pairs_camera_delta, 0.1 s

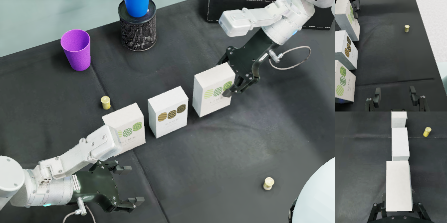R 115 -58 1061, -60 64 47, -44 -76 48, 36. L -69 132 942, 71 9 70, 38 78 -49, 57. Camera 961, 0 -53 -85

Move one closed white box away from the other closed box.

R: position x=-4 y=-4 z=+9 rotation rx=+0.2 ry=-0.1 rz=+0.1 grip=-4 | L: grip=+1
